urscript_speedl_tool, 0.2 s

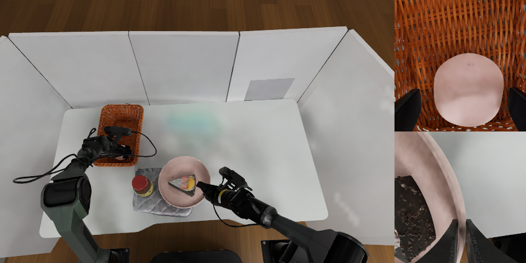R 45 869 150, -44 86 25, 77 50 -40, 5. L -339 955 342, 1 98 19, 99 1 -11, 82. Camera 1006, 1 91 42, 100 -1 0

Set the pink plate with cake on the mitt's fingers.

speedl(in_tool([0.001, 0.003, -0.003, -0.02, -0.01, 0.03]), a=5) # right
rq_move(186) # right
speedl(in_tool([-0.004, 0.002, 0.036, 0.00, 0.00, 0.00]), a=5) # left
rq_move(44) # left
